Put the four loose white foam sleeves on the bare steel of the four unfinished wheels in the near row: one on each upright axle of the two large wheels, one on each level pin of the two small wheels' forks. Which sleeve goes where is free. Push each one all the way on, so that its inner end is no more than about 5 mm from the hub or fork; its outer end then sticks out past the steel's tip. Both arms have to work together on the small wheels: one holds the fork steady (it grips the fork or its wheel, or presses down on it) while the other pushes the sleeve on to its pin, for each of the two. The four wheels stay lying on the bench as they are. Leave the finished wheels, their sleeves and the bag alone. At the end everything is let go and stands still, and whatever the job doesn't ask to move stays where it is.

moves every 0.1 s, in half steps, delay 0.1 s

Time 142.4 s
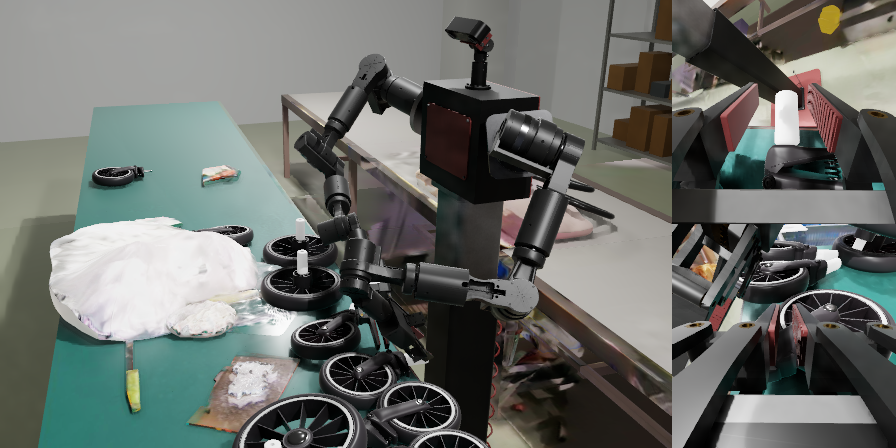C520 R528700610516547413401502483012e495638766 L553708621545568558530550418049e591652571

R492482516 L497478497
R492482516501500503540 L497478497499502502512
R491480518501500503540 L497476497500500500512
R491478518499498502532 L495474496500500500509
R491480518500500500512 L496472494
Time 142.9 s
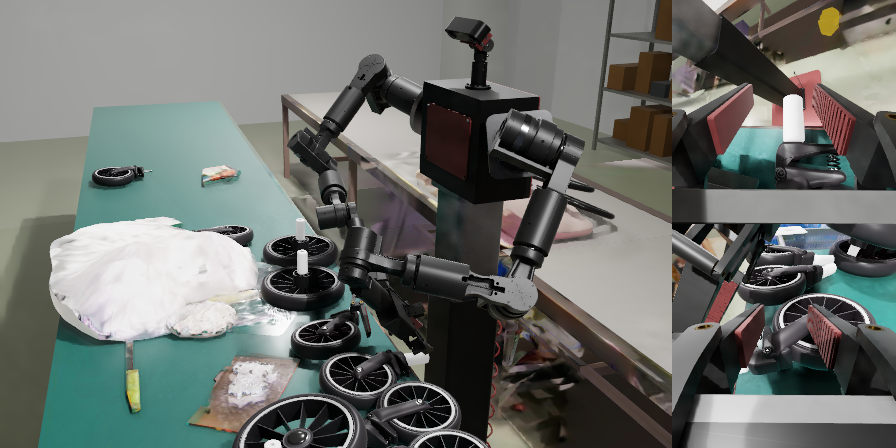C520 R527695615516547413402501482048e490639771 L552702620545568558529550418059e589650569

R491480518 L495472496
R492480516e480494514 L497478497
R495490509e485492507 L499488497
R497498503 L501496498
hold
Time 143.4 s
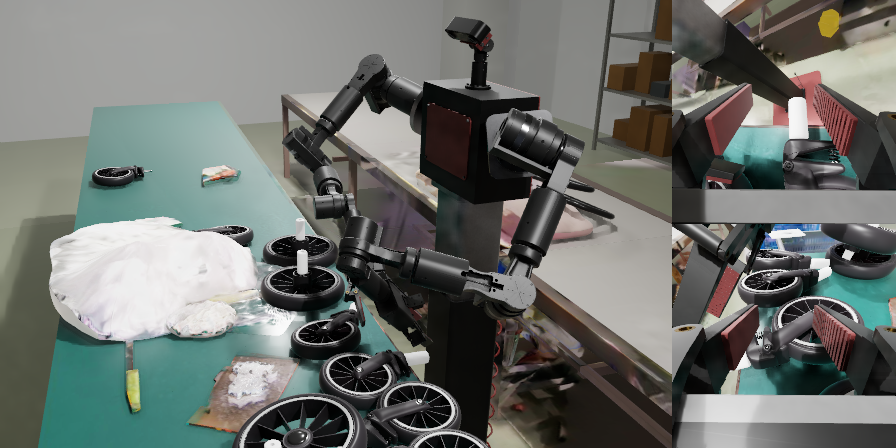C520 R525691618516547413402502483053e486639774 L552697619545568557529550418059e588649568

hold
hold
hold
hold
hold
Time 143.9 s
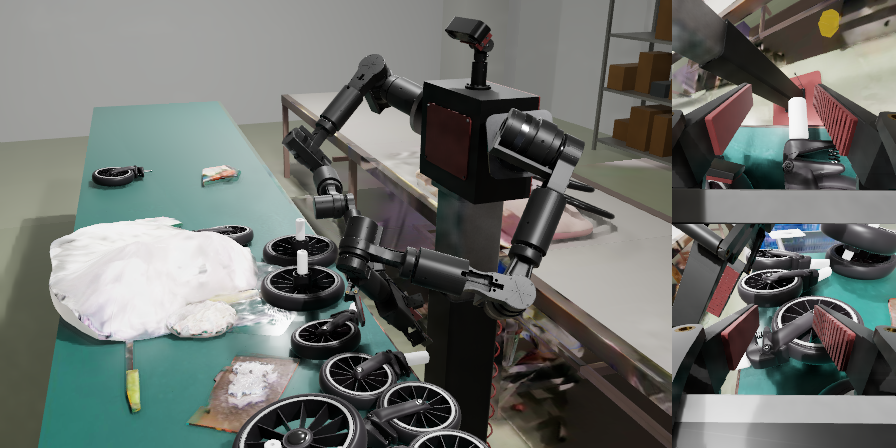C520 R525691618516547413402501483053e486639774 L552696619545568557529550418059e588649568

hold
hold
hold
hold
hold
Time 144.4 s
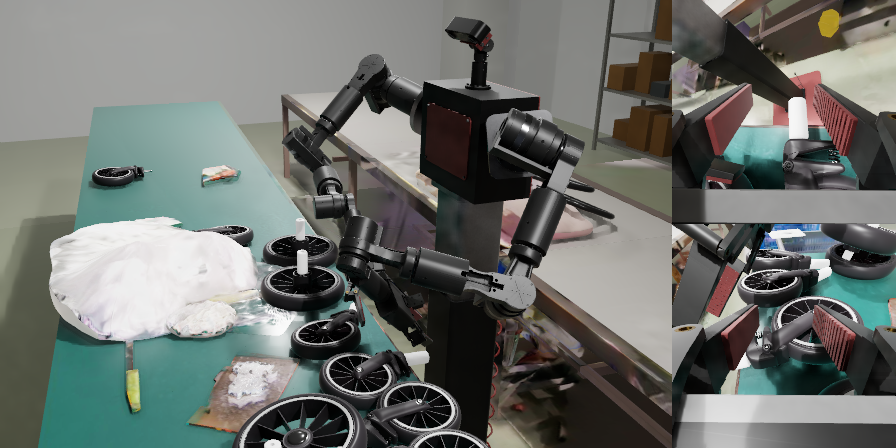C520 R525691618516547413402501483053e486639774 L552696619545568557529550418059e588649568

hold
hold
hold
hold
hold
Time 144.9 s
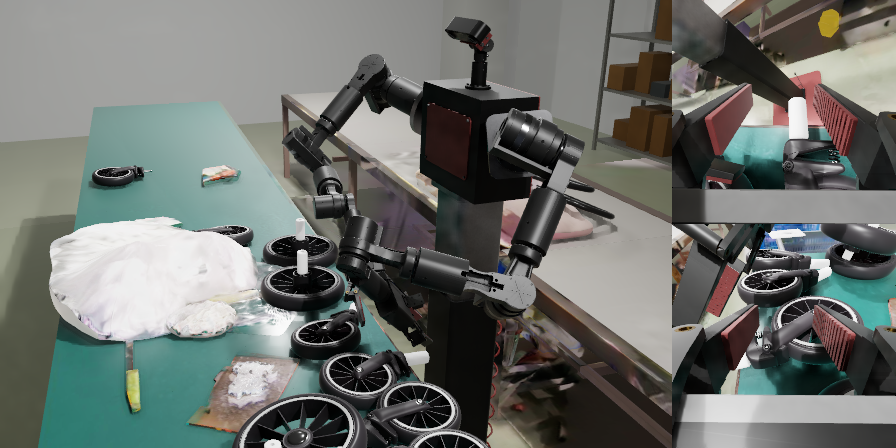C520 R525691618516547413402501483053e486639774 L552696619545568557529550418059e588649568

done
